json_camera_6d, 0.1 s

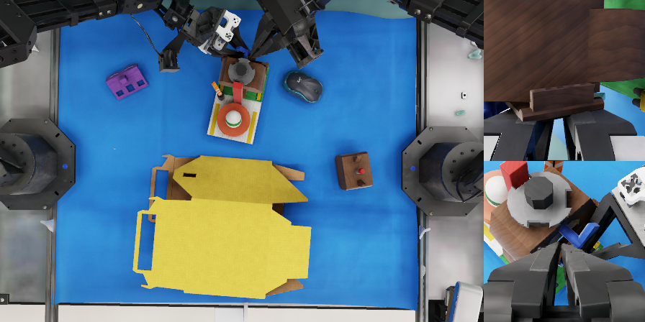R 32 -212 585, -63 35 69, -55 -83 -8, 0. L 9 -223 639, 80 42 42, -39 -17 91, 0. Camera 722, 0 -2 -100
{"right": {"position": [0.032, -0.212, 0.585], "rotation": [-0.542, 0.432, -0.720, -0.552, -0.830, -0.083], "gripper": 0.000}, "left": {"position": [0.009, -0.223, 0.639], "rotation": [-0.451, 0.892, -0.029, -0.390, -0.168, 0.905], "gripper": 0.000}}

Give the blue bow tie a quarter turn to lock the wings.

{"right": {"position": [0.032, -0.214, 0.599], "rotation": [-0.549, 0.427, -0.719, -0.550, -0.832, -0.074], "gripper": 0.000}, "left": {"position": [0.009, -0.223, 0.639], "rotation": [-0.451, 0.892, -0.029, -0.390, -0.168, 0.905], "gripper": 0.000}}
